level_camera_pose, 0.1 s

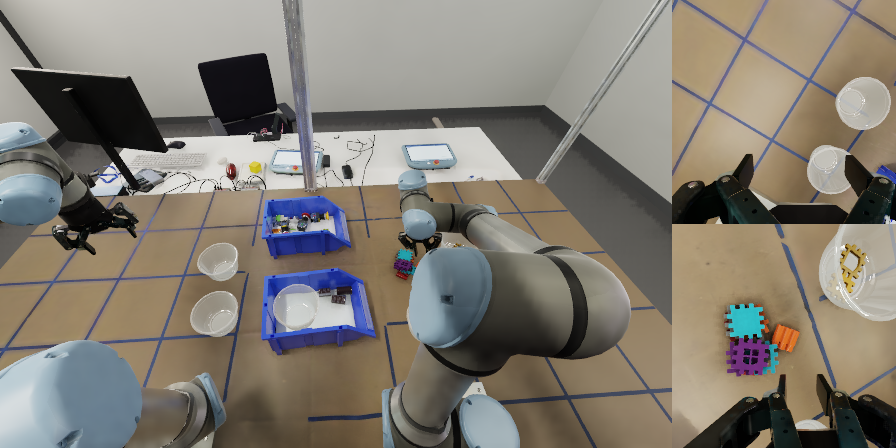R 291 763 563, 29 95 -9, 91 -30 -29, 34. L -568 552 438, -2 100 4, 82 0 58, 90. Camera 901, 0 74 68, 100 0 0
R573691391529595491591470471034 L358638359498600504582500558090

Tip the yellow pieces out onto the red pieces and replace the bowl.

R590692413531595493592468479034
